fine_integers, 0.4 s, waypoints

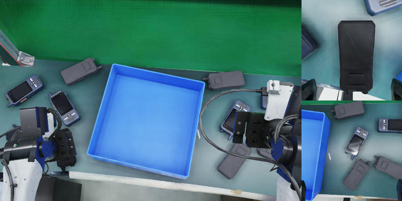R 277 -256 296, 46 0 -89, -2 -100 -1, 98. L 229 260 84, 19 7 -98, 32 -95 0, 81. Camera 99 -20 949, 32 2 -95, 5 -100 0
27666,-25576,29646,-30516,334,-7385,9820,22863,26036,8424,-30486,-4980,-3088,8056

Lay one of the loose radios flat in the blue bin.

27666,-25575,29648,-30516,334,-7386,9820,24220,25836,2953,-30580,-4845,-3120,7968
